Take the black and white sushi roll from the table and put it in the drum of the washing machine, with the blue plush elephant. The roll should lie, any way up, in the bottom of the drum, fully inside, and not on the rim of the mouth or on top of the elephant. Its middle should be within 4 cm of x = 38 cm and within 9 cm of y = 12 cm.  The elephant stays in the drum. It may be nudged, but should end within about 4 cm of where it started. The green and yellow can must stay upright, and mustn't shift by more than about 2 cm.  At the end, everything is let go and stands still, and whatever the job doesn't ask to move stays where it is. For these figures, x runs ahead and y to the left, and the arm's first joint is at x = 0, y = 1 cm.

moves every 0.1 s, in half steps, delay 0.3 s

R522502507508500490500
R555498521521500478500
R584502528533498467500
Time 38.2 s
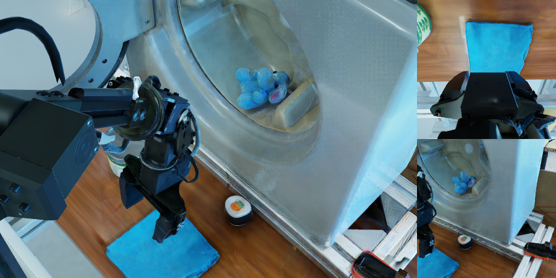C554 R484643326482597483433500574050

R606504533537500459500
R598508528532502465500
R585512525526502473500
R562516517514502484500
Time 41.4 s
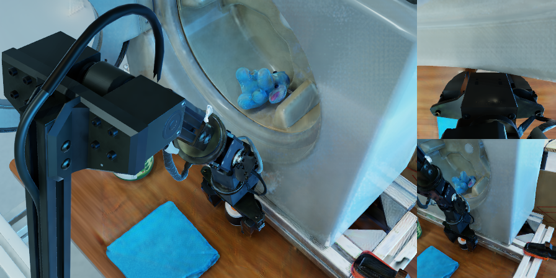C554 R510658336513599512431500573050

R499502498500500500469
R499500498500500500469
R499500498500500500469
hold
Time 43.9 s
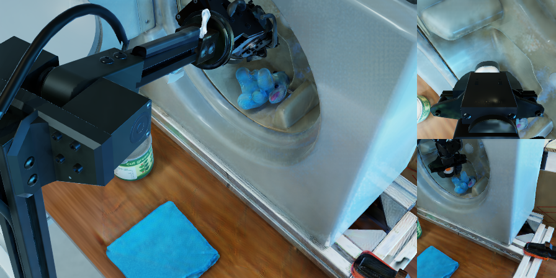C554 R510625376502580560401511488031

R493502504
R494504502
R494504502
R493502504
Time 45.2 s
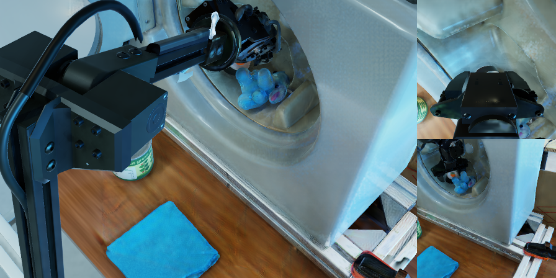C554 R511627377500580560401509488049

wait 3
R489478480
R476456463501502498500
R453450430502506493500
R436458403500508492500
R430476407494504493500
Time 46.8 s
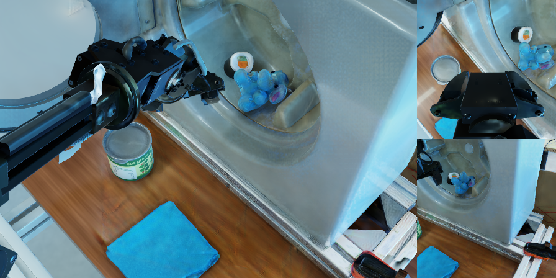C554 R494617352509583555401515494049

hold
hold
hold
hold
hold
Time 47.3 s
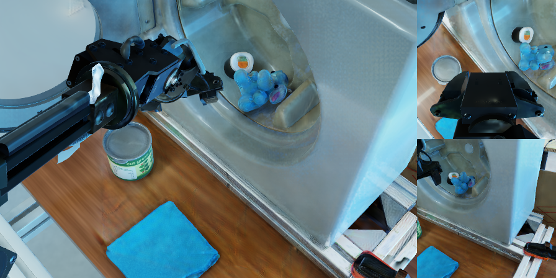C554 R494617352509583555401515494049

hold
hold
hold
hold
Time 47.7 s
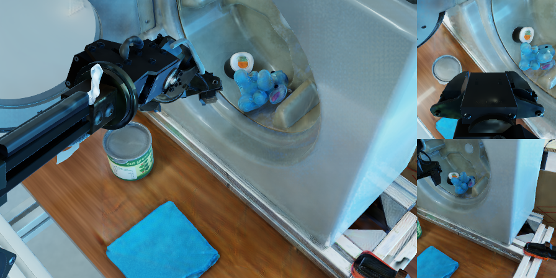C554 R494617352509583554401515494049

hold
hold
hold
hold
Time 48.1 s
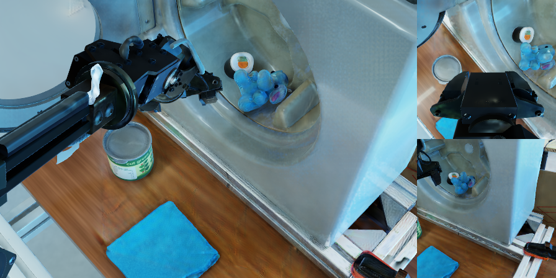C554 R494617352509583554401515494049

hold
hold
hold
hold
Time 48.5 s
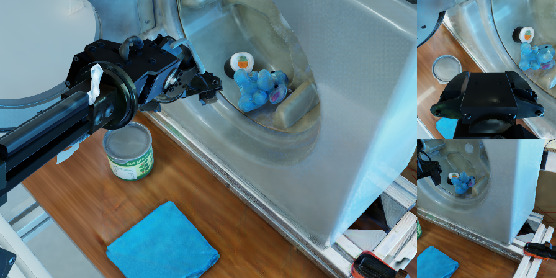C554 R494617352509583554401515494049

done
